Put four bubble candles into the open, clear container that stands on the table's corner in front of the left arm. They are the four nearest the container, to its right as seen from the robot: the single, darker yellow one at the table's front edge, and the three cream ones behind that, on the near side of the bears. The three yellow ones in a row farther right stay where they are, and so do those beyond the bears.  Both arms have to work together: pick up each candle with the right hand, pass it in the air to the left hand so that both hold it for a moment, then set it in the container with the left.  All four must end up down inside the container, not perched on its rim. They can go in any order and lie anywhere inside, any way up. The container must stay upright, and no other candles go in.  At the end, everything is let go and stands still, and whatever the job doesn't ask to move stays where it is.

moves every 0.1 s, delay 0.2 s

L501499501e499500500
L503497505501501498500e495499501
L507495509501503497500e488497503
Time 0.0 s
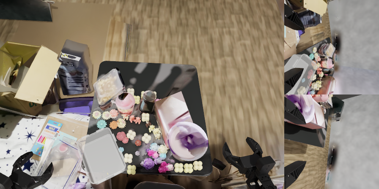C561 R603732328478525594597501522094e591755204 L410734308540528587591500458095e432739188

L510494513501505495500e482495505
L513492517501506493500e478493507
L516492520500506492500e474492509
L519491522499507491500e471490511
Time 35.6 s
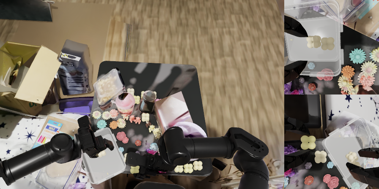C561 R501774301456590504510501599044e603706299 L463773320518598505590481539065e388689264

R503490511500497507490 L508487499504502490500
R500493510500496508490 L507488500504502491500
R498496513500495510490 L507488500504502491500
R499499511499495509490 L507488501504502490500
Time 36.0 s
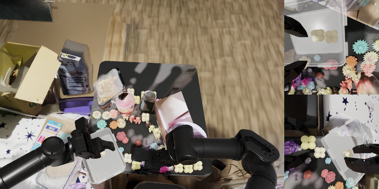C561 R502770305447585502505501600044e610704296 L467768318533594510587465535065e386690256

R499500511498496508490 L507488501505502490500
R498500514499496509490 L506488500505502491500
R499501515499496509490 L507488499504502491500
R498501512498497508490 L507488500504501491500
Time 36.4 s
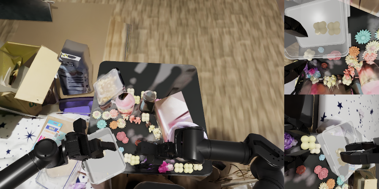C561 R500769310435576497497502600044e616705292 L471763317548587513582451529065e385691251

R497499511499497507490 L505489501504501492500
R497498510499497507490 L505490501503502492500
R497499509499498506490 L504492501503501494500
R496496507499497507490 L504491501504501493500
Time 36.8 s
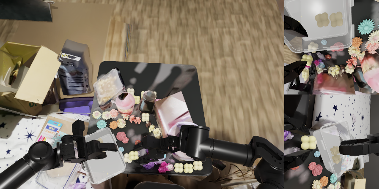C561 R498768315427568492491502600044e619707289 L474759316559579515575439524065e384693246

R493492505499496509490 L507488499504502490500
R493492505499496509490 L506489499504502490500
R493490503500496508490 L507490499504502490500
R492489501500496509490 L507489499504502490500
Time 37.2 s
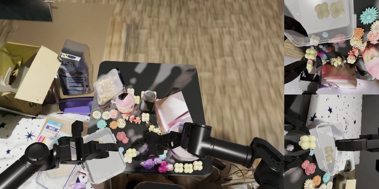C561 R496765317420558487485502599044e619710288 L477755316570570517567428518065e384693243

R490488498499495510490e497515496 L507489499504502491500
R494495499499497505490e497512497 L503493500502501495500
R497498501
R499498501
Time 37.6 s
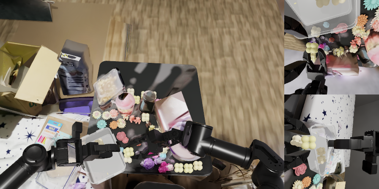C561 R493761317415549481479500598044e619713287 L480750315579559517558419513065e384694242

hold
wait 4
R486488497500501501490
R472477493
R472475491
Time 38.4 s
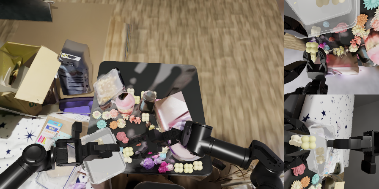C561 R491760317414548481479500598044e618714287 L480750315579558518557419512065e384694242

R481481494
R488488497
R490490497
R495496498
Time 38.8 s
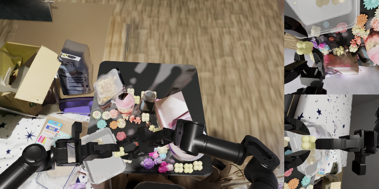C561 R482752315414547482479500598044e613713291 L480750315579558518557419512065e384694242

R499498499e500504499
hold
hold
hold
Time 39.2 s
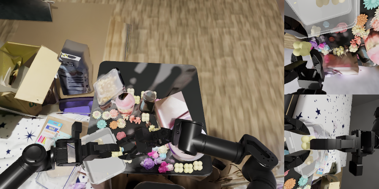C561 R480750314414547482479499598044e612713292 L480750315579558518557419512065e384694242

hold
L501501500500500500463
L501501500500500500463
L501501499500500500472
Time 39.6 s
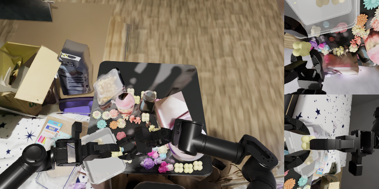C561 R480750314414547482479500598044e612714292 L480750315579558518557419512061e384694242

L502501499500500500486
L502501499500500500486
L502501499500500499485
L502501499
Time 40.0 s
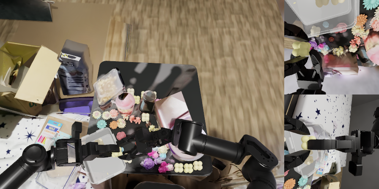C561 R480750314414547482479500598044e612714292 L480750315579558518557419512044e384694242

L502500499
hold
hold
hold
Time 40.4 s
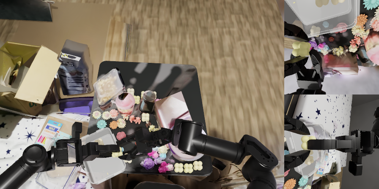C561 R481751314414547482479500598044e612714292 L480750315579558518557418512044e384694241

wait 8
R499499500500500501520
R499499500500500501520
R504503502500500500517 L497506498498499504490
R507506503500500500507 L492511498497498509490
R510509504 L491511498497498509490
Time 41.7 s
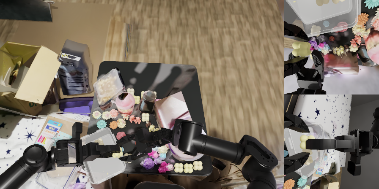C561 R480750314413546481479499598059e612714291 L481751315579559518557419513044e384694241

R511511503 L490510499496497512490
R511511503 L489511499494496515490
R507508502 L496504499497498508490
R506508502500502495500 L495504499498498509490
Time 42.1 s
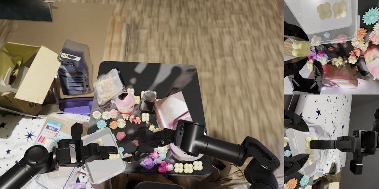C561 R483752314413546481478499598063e614714290 L476756314567572517569431521044e384694242

R508509503500503492500 L490509499495497514490
R508508502501503491500 L492509498495497515490
R508509501501504490500 L491509498495497515490
R508509500501503490500 L492509497494497515490
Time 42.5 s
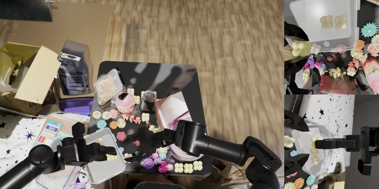C561 R486756315416552484481501598063e614713290 L473760313552584514579446528044e384693245

R507508499502502490500 L491509498495497516490
R506509500502503490500 L491509498495497515490
R505508499501503490500 L492509497494497515490
R506509499501503490500 L491510497494497516490
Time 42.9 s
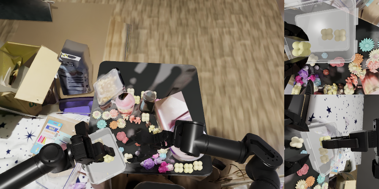C561 R489760315424565489487502599063e613709293 L469764312531595509588468536044e385691253

R505508501502503490500e489500506 L492511497494497516490
R505509501501503490500e487501507 L492512497495497512490
R503508499501503492500 L494511497497499507490
R504508501501503492500 L493511498498499506490
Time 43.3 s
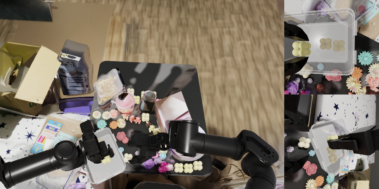C561 R492764315435576493492503600063e609707296 L465768311508600503590492542044e389688265

R503505501501502494500 L494508499498499505490
R502504503501502495500 L496508499
R502506502501503494500 L496508501
R501505502501502495500 L496508501
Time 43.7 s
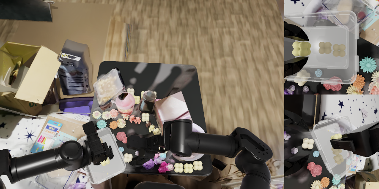C561 R493767314443582495496502600063e604707299 L463772310501600500590500543044e390688269

R501505501500502495500 L497507500
R503507503500503493500 L497507500
R501505502500502495500 L497505500
R501504503501501496500 L497505501
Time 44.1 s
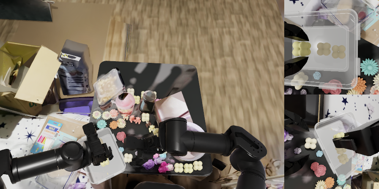C561 R494769314450587498499502600063e599707301 L462775310500600499590500543044e391689269

R502505502501502496500e492490505 L498505501
R501505501500502495500e491487506 L498505501
R502504504501501496500 L499504501
R501504503501501497500 L499504501
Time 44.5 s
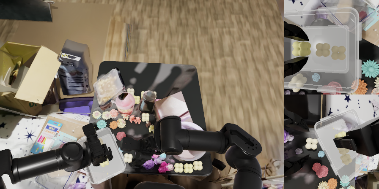C561 R494771314456590499501502600063e595705302 L462777310500600499590500544044e391689269

R502506501500502496500 L498504501
R501506500500502496500e490487505 L498504501
R500504501500502496500e492483505 L499504501
R503505505501501495500 L499505501
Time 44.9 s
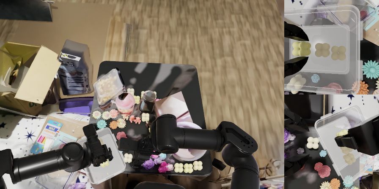C561 R494773314460592500503502600063e592704304 L462779310500600499590500543044e391690270

R502505503501501496500 L498505502
R502505502501502497500 L498504501
R501505501e497488502 L499504501
R500506501e500487502 L499505501
